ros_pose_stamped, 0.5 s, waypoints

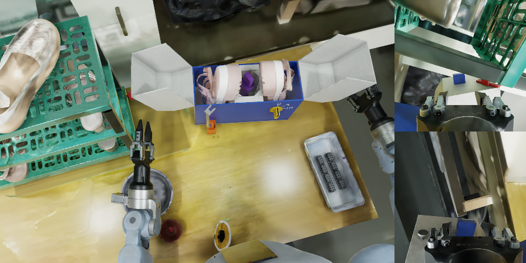R 491 -499 211, 99 7 -14, -16 26 -95, 57. L 501 146 201, 94 -28 19, -9 33 94, 50. Camera 170 71 1178, 26 -7 -96, -26 -97 0
right_pose: {position: {x: 0.4906, y: -0.4987, z: 0.2113}, orientation: {x: -0.478, y: 0.586, z: -0.376, w: 0.535}}
right_gripper: {position: 0.0573}
left_pose: {position: {x: 0.5008, y: 0.1465, z: 0.2005}, orientation: {x: 0.449, y: 0.450, z: 0.364, w: 0.681}}
left_gripper: {position: 0.0501}

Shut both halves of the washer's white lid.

right_pose: {position: {x: 0.4903, y: -0.4987, z: 0.2112}, orientation: {x: -0.478, y: 0.586, z: -0.376, w: 0.536}}
right_gripper: {position: 0.0564}
left_pose: {position: {x: 0.5812, y: 0.1245, z: 0.2098}, orientation: {x: 0.451, y: 0.450, z: 0.363, w: 0.680}}
left_gripper: {position: 0.0490}
